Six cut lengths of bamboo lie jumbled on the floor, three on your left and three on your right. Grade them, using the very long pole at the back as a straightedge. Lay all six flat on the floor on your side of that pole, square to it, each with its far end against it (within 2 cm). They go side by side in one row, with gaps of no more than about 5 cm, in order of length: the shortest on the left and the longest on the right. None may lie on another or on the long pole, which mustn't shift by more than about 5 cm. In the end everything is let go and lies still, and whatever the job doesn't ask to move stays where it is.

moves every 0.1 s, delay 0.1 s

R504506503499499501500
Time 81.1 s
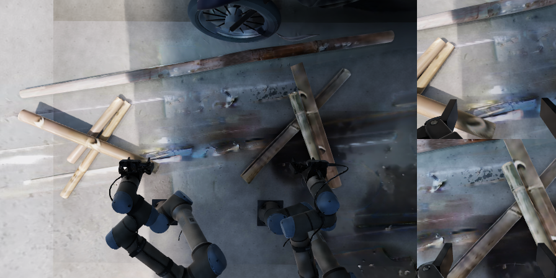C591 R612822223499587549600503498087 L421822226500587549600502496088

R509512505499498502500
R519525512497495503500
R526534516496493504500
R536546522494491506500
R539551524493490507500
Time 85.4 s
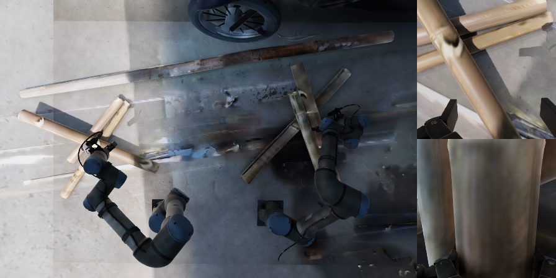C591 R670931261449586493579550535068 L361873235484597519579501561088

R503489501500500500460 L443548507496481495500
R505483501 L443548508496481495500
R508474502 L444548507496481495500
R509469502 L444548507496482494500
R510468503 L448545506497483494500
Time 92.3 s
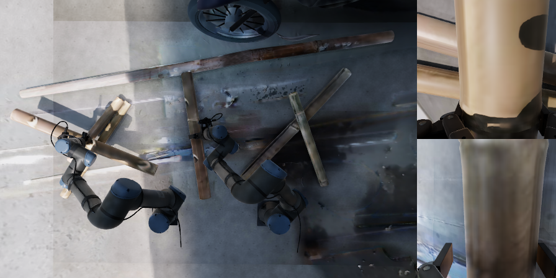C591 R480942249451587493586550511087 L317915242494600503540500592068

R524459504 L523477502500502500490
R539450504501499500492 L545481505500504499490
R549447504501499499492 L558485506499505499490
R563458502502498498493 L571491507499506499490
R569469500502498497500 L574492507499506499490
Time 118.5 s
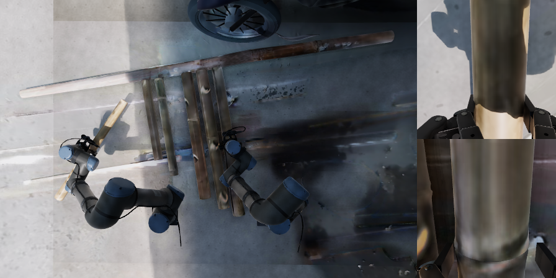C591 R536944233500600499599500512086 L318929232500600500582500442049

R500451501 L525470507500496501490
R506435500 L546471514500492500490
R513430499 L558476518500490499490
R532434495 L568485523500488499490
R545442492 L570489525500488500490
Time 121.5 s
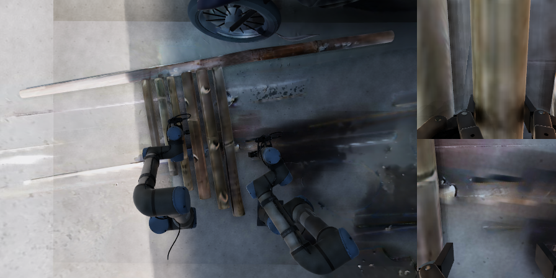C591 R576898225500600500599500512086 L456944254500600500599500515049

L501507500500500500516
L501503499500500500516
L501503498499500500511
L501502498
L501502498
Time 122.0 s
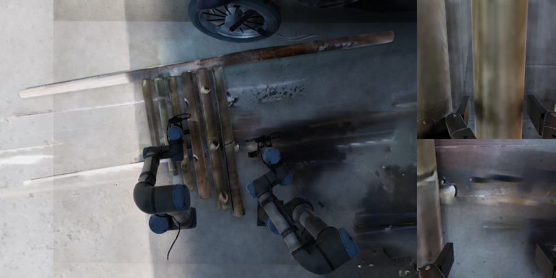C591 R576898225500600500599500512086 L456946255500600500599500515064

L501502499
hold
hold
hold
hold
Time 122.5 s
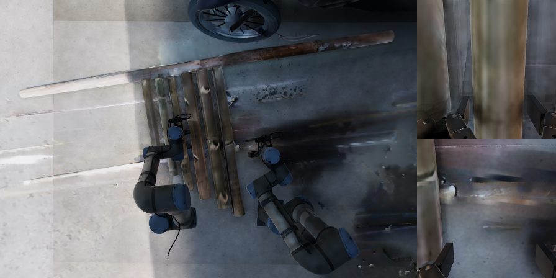C591 R576898225500600500599500512086 L456946254500600500599500515065

L500492500
L500484500
L500465500
L500452501
L500435500
L500427498
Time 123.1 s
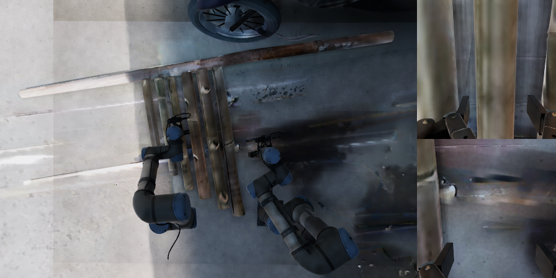C591 R576898225500600500599500512086 L456934254500600499599500515065

L500429490
L500437484
L499457482
L499471484
L498487491
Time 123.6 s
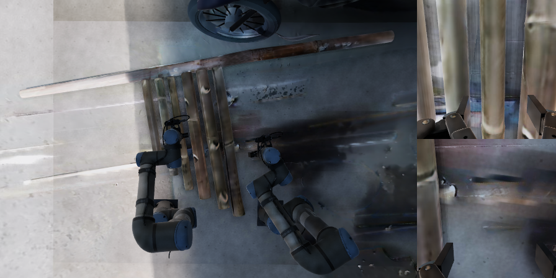C591 R576898225500600500599500512086 L456907248500600499599500515065

L499494495
hold
hold
hold
hold
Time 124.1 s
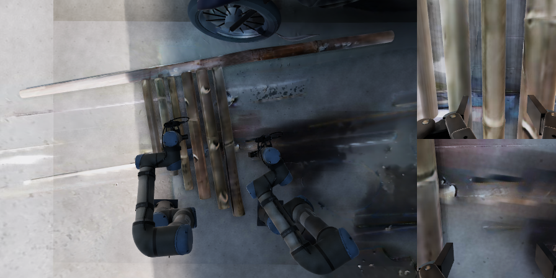C591 R576898225500600500599500512086 L456905247500600500599500515065

hold
hold
hold
hold
hold
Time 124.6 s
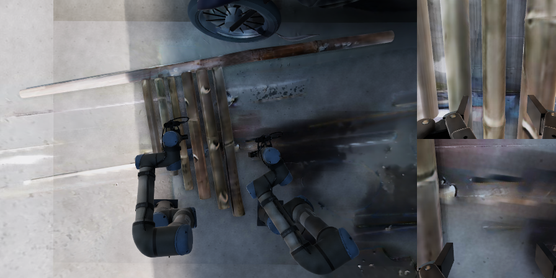C591 R576898225500600500599500512086 L456905247500600500599500515065

hold
hold
hold
hold
hold
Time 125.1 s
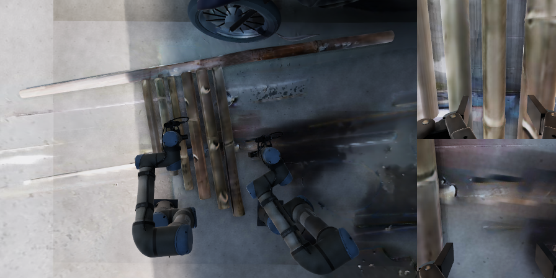C591 R576898225500600500599500512086 L456905247500600500599500515065

done
